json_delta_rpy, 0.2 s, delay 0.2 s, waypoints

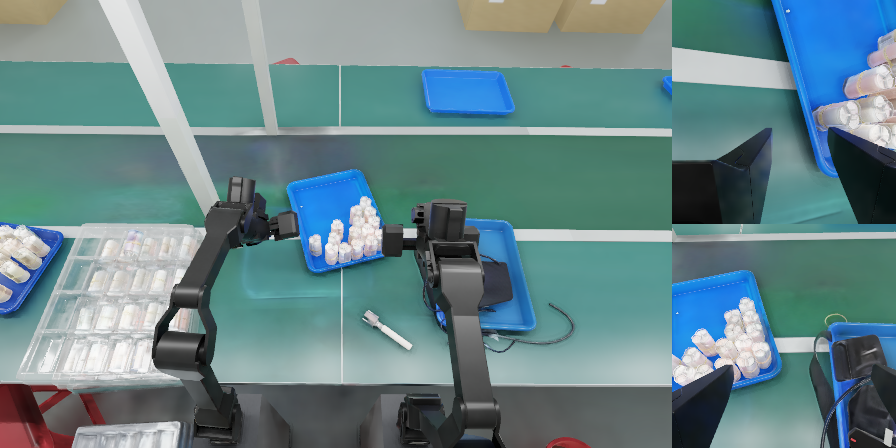R 349 -214 278, 76 -1 -65, -1 -100 0, 86. L 427 124 140, 44 -32 -84, 0 -94 35, 34. Camera -83 -22 950, 56 -1 -83, 0 -100 1

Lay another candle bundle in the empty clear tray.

{"right": {"position": {"x": 0.0, "y": -0.7, "z": 0.5}, "rotation": {"roll": 0.0, "pitch": -0.1, "yaw": -0.1}}, "left": {"position": {"x": -15.1, "y": -105.7, "z": -19.7}, "rotation": {"roll": 18.0, "pitch": -4.7, "yaw": -41.2}, "grip": 0.45}}
